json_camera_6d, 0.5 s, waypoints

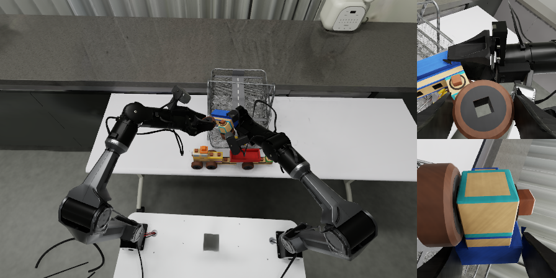R 92 -69 795, -45 -41 79, -38 -71 -59, 52. L -7 -52 691, 89 4 46, 39 48 -79, 51. Camera 938, -1 -53 -85
{"right": {"position": [0.092, -0.069, 0.795], "rotation": [-0.810, 0.563, -0.164, -0.378, -0.715, -0.588], "gripper": 0.052}, "left": {"position": [-0.007, -0.052, 0.691], "rotation": [0.253, -0.877, -0.409, 0.386, 0.479, -0.789], "gripper": 0.051}}

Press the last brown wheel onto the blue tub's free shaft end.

{"right": {"position": [0.092, -0.069, 0.795], "rotation": [-0.811, 0.562, -0.164, -0.376, -0.715, -0.590], "gripper": 0.038}, "left": {"position": [-0.002, -0.057, 0.701], "rotation": [0.243, -0.886, -0.396, 0.378, 0.462, -0.802], "gripper": 0.038}}
